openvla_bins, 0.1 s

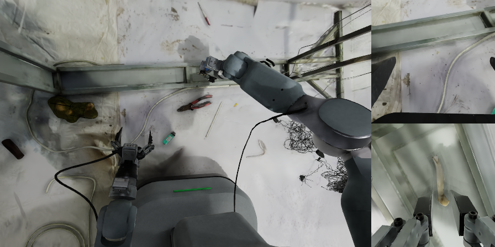R 105 -262 865, -27 -19 94, 30 -95 -10, 21. L -186 20 612, 0 -82 57, 98 12 18, 101. Camera 859, 18 3 -98

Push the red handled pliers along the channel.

129 130 123 128 128 128 54 128 128 128 128 128 128 255
